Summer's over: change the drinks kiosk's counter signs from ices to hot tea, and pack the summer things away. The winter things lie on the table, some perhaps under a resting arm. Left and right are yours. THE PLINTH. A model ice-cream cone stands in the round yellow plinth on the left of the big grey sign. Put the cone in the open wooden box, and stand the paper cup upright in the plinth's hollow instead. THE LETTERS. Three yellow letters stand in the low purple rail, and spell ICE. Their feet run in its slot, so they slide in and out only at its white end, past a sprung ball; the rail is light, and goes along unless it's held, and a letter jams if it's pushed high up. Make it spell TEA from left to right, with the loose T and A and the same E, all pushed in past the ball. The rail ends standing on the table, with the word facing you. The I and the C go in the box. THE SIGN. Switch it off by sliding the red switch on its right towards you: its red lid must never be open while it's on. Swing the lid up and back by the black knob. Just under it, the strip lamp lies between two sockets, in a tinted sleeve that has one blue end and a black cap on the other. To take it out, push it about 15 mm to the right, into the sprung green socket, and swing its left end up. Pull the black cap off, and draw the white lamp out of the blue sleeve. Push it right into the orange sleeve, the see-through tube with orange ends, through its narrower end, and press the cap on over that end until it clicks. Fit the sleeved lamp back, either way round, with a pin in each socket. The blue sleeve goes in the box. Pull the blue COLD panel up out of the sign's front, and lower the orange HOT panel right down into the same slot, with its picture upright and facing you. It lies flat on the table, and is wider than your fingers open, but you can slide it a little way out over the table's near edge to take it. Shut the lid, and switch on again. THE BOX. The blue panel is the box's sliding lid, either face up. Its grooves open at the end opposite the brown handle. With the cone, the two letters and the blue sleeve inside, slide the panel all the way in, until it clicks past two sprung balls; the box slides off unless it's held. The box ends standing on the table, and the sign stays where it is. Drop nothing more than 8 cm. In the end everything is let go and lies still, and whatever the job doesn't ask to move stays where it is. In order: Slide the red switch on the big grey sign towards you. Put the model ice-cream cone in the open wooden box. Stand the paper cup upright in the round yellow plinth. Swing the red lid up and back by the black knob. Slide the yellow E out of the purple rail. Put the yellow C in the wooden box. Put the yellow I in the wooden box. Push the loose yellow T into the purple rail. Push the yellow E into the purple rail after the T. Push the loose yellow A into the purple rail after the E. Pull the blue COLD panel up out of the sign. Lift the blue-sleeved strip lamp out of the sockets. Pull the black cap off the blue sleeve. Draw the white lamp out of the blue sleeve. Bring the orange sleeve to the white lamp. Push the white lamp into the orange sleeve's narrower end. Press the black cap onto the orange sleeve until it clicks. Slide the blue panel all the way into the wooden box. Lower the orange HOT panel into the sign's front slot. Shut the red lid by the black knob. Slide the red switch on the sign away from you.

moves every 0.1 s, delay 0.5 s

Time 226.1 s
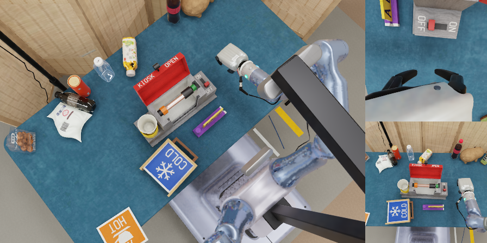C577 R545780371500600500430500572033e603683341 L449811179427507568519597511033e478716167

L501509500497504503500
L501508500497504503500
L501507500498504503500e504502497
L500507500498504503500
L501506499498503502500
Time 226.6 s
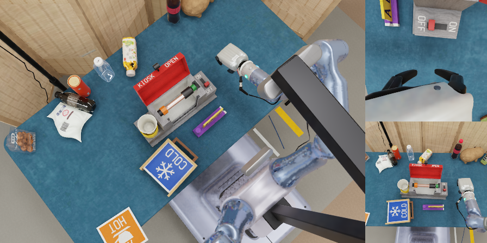C577 R545780371500600500430500572033e603683341 L451817179439505579509600501033e479721166

L501503500
hold
hold
hold
hold
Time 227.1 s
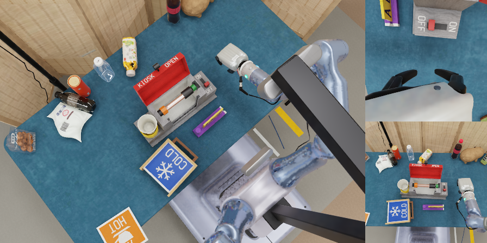C577 R545780371500600500430500572033e603683341 L452821179445505583503600496033e480722166

L494500508
L487500517
L484499521
L486499519
L492500512
L495500506
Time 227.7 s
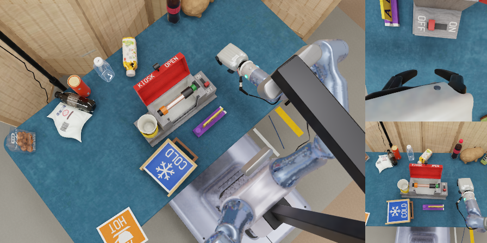C577 R545780371500600500430500572033e603683341 L452822179445505583503600495033e480722166

L498500501500500500470
L499500501500500500470
hold
hold
hold
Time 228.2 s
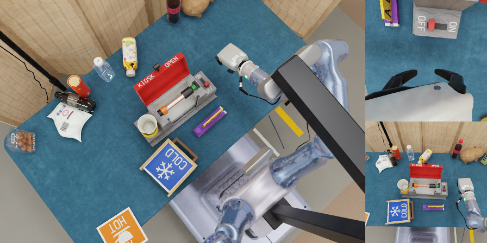C577 R545780371500600500430500572033e603683341 L446822187445505583503600496033e476720170

hold
L495489505
L491478510
L483469517
L480466521
L486478514
L496493504
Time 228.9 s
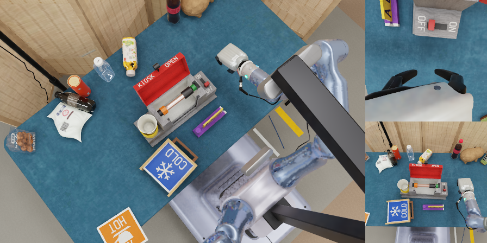C577 R545780371500600500430500572033e603683341 L446821188445505583503600496003e475719171

L502501498
hold
hold
hold
hold
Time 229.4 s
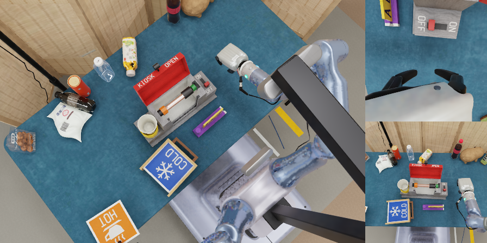C577 R545780371500600500430500572033e603683341 L439809195445505583502600496003e470707177

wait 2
L501495514502495497500
L503490528504490494500
L502489531505491495500
L500490529504490495500
L501490531504488494500
L501490530505490495500
L501491529505490494500
L501491532504488493500
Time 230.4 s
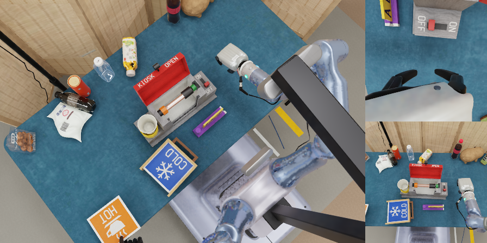C577 R545780371500600500430500572033e603683341 L441807202438505579508600500003e469703179

L502491530504491495500
L501491528505491494500
L501492530505488492500
L502492529504492495500
L502492527504491495500
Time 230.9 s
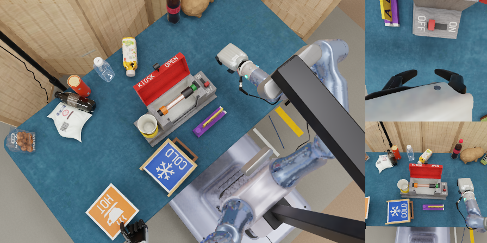C577 R545780371500600500430500572033e603683341 L441802216425507565518598510003e468696185

L502492529505488492500
L503492527505491494500
L503492526504491494500
L503491529505487491500
L503491526505492495500
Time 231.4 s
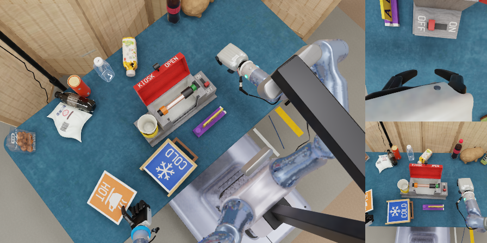C577 R545780371500600500430500572033e603683341 L442798231415511552526594522003e468690191

L503492524505491495500
L504492528505487491500
L506492525505492493500
L505492521504492494500
L505490524505487491500
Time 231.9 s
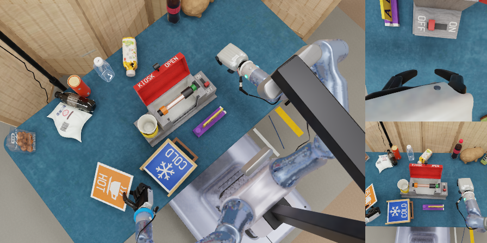C577 R545780371500600500430500572033e603683341 L443794245408519536532588536003e468686196

L508484534508486490500
L509485531508486490500
L509484529508486490500
L509483529507486490500
L510481527507486491500
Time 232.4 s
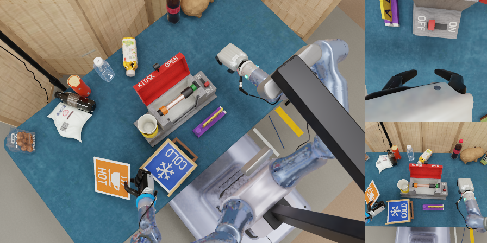C577 R545780371500600500430500572033e603683341 L445790255406528520534580549003e468684201

L512481525508486491500
L513481523508486490500
L512479523508486490500
L513478522508486491500
L515478521508486491500
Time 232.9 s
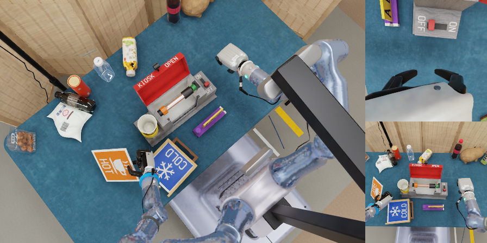C577 R545780371500600500430500572033e603683341 L448782270410544500532566568003e471678211

L517478520508486491500
L517477519508486491500
L519476518508486491500
L519476517509486491500
L520477516509486491500
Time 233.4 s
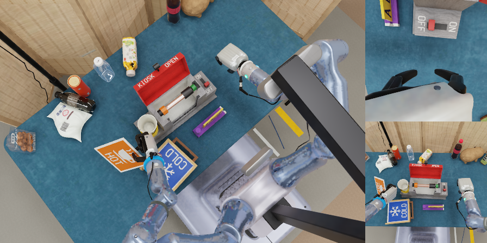C577 R545780371500600500430500572033e603683341 L454772281422560484522550584003e476671218

L521477516509486491500
L522477517509486491500
L522478517509486491500
L523479517509486491500
L524479518510486492500
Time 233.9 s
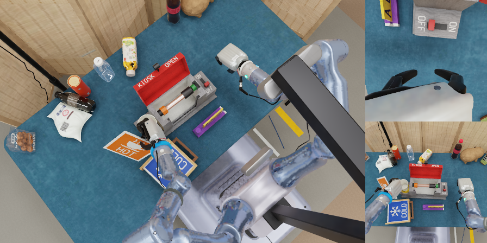C577 R545780371500600500430500572033e603683341 L463761290438575476505534594003e485663223

L526483519510486492500
L527486519509487491500
L527487520509487491500
L527488521510487492500e521499519
L528492523510487492500e522502523
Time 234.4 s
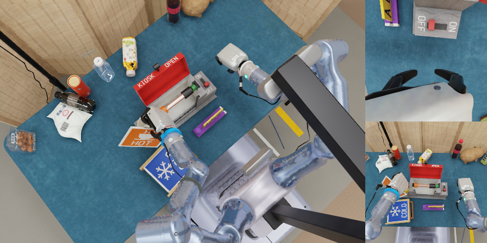C577 R545780371500600500430500572033e603683341 L473750298459588476484519597003e493658227

L527495524510487493500
L518498515505493496500
L517501516505494496500
L519502521508490494500
L520503519506493495500
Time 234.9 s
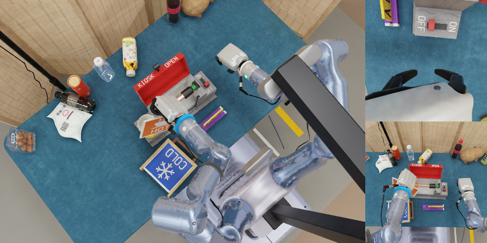C577 R545780371500600500430500572033e603683341 L486743309479597485461506592003e502657235

L516504516504495496500
L513505515505495497500
L513505514504495497500
L511505511503496498500
L508503508502498498500
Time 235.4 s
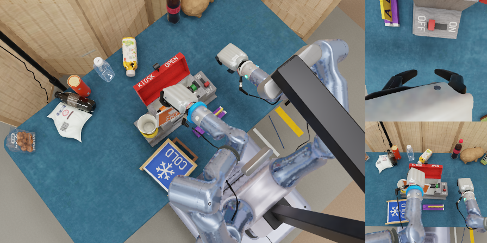C577 R545780371500600500430500572032e603683341 L496742319490599496446498584003e510660245

L505506504
L502507504500500499500
L501509503
L500508503501499500500
L501508503
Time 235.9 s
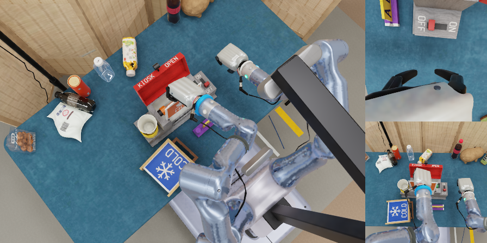C577 R545780371500600500430500572032e603683341 L501743326496600503438495578003e515664252

L500508503
L500504502
L501502501
hold
hold
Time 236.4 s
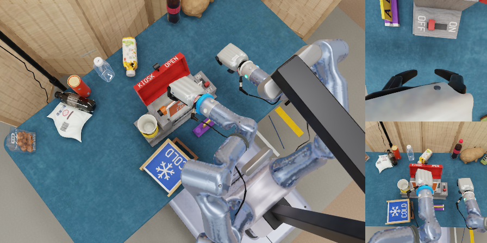C577 R545780371500600500430500572032e603683341 L502746327497600505437494578003e516666254

hold
hold
hold
hold
hold
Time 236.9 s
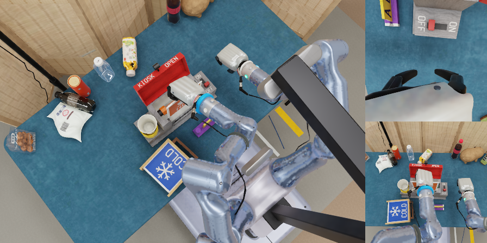C577 R545780371500600500430500572032e603683341 L502748328497600505437494578003e517668255

L499504499499500499500
L499507499498501499500
L499510499
L499511500
L499512499
L499512499
L499521499
L499530500
L500537499
L500537499
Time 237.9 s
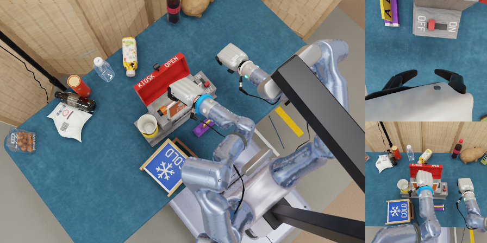C577 R545780371500600500430500572032e603683341 L502752328498600503438496578003e516669256

L499525499
L499525499
L499531500
L499525499e498521509
L499521499e497519507
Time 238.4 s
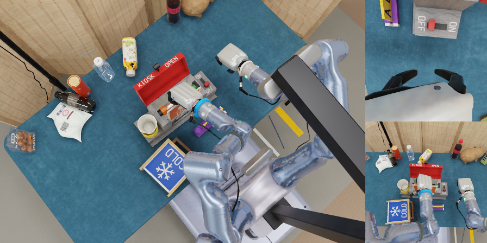C577 R545780371500600500430500572032e603683341 L502765328498600504438496578003e517676261

L499523500
L499522499
L499517499
L499509500500500500526
L499503500500500500526
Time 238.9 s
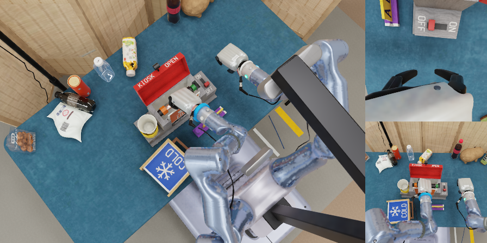C577 R545780371500600500430500572032e603683341 L502778328498600503438496578003e518686266

L500502499500500500516
L500500499500499500505
L499500499
hold
hold
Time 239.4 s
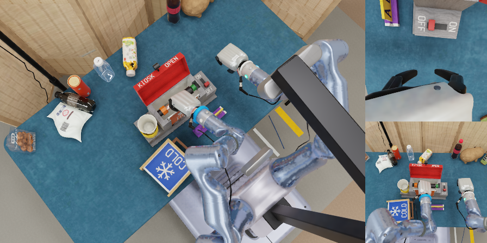C577 R545780371500600500430500572032e603683341 L502785328497600503438496578013e519693268

L500481500500501501500
L499462501
L494460507502506504506
L490471508502512508506
L488481509500515511507
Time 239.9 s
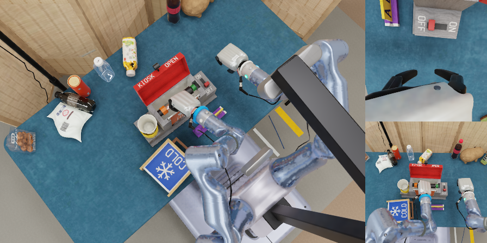C577 R545780371500600500430500572032e603683341 L502786328498600503437496578019e519692268

L487482512501515511506e486493494
L486484512501516512507e484495494
L485485512500515512506
L486486513500515512507
L486487513500515513507
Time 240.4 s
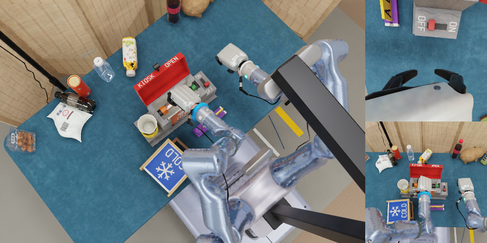C577 R545780371500600500430500572032e603683341 L499772330489599504448491585022e516683264

L486489513500515513508
L487489513500515513506
L488489513499515513507
L489490513499515513506
L489490513500514513506
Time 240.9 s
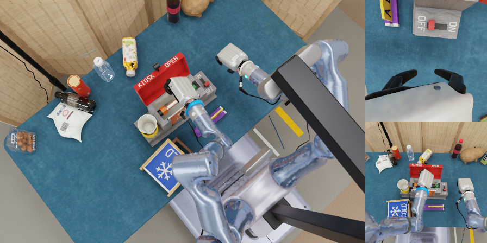C577 R545780371500600500430500572032e603683341 L493764337470595511476482595028e510680262

L490490513500514514505
L491491513499514514505
L492491512499514514500
L493491511499514514500
L494491511499514513500
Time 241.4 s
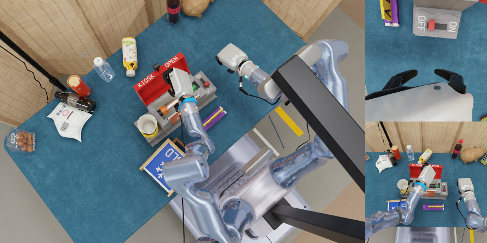C577 R545780371500600500430500572032e603683341 L487758344453586521508480598034e505680259

L494492510500514514500
L495492509500514514500
L497494508499514514500
L497493508499514515500
L497497503499508509500
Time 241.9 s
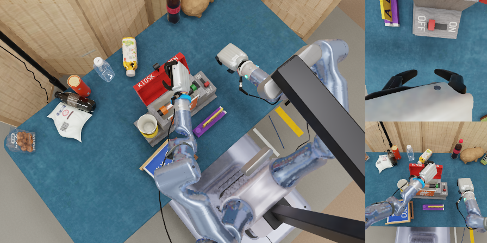C577 R545780371500600500430500572032e603683341 L484753351440573534537487592035e499680257

L497499500499502503500
hold
hold
hold
hold
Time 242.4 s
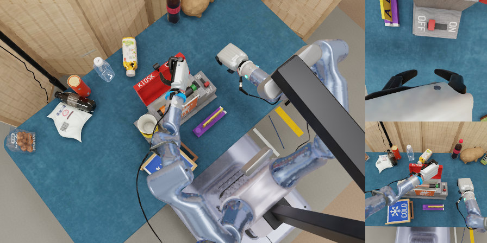C577 R545780371500600500430500572032e603683341 L484750356435558549559499580035e495681255

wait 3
L496504503
L491508507
L488513508
L488514507
L488513507
L488513507
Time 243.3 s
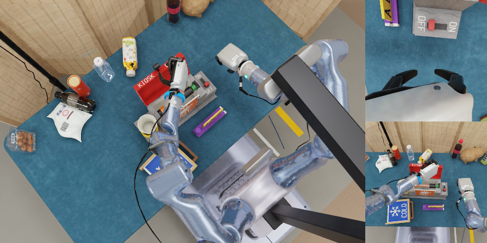C577 R545780371500600500430500572032e603683341 L483750356434557549560500580036e495682255

L492510505
L496507502
L499504500500500500495
L499504499500500500495
L500503499500500499491
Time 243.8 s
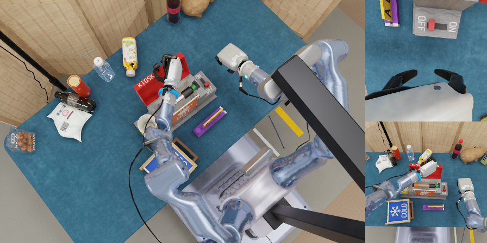C577 R545780371500600500430500572032e603683341 L477754360435557549560500580036e493688257

L500502500500500499491
L500501500500500500491
L501501500500500500491
L501502499500500500491
L501502499500501500491
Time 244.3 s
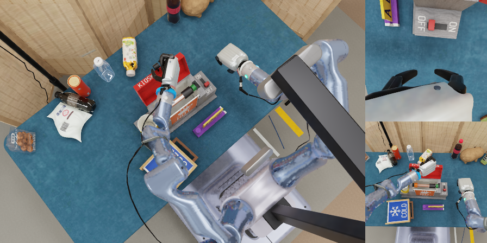C577 R545780371500600500430500572032e603683341 L475756361434557549560500580034e492691258

L501502500500501499495
L502502500500500500495
L507497493500500500495
L512492486500500499505
L518490479
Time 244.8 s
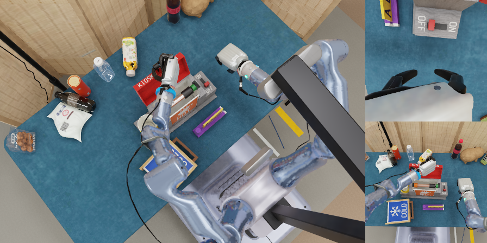C577 R545780371500600500430500572032e603683341 L475756361434557549560500580023e492691258

L522491474
L518494479
L518498479
L521500475
L518501479
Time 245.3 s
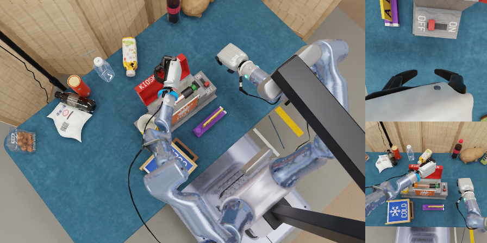C577 R545780371500600500430500572032e603683341 L478753357434556550560500580023e493687256

L518505479
L521509475
L518508479
L517512480
L519516478
